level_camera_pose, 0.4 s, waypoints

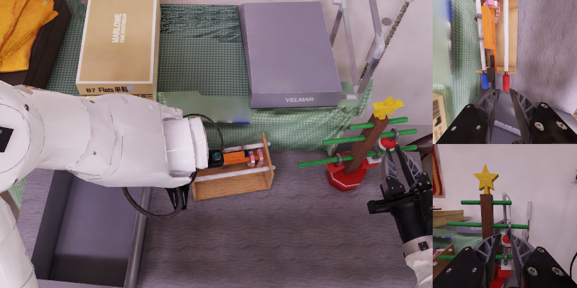R 321 797 365, -17 0 99, 99 1 17, 20. L -77 857 349, -4 98 21, 15 22 -96, 25. Camera 876, 0 90 44, 100 0 0
R580699341483500599599501517020 L481714337496598521515522404025

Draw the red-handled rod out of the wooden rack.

R584699342484501599599501516020 L481714337496598521515522404024
